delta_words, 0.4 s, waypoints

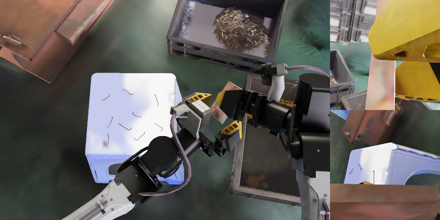R 123 746 291, -73 44 52, 60 77 20, 72. L 104 768 273, 75 -1 66, 63 -28 -72, 86. Camera 1102, -2 94 34, 100 3 0

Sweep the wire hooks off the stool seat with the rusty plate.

R left 4 up 20 near 7 tipaway 3 ccw 1 tipleft 1 close 41 L right 1 up 14 away 6 tipright 2 close 1
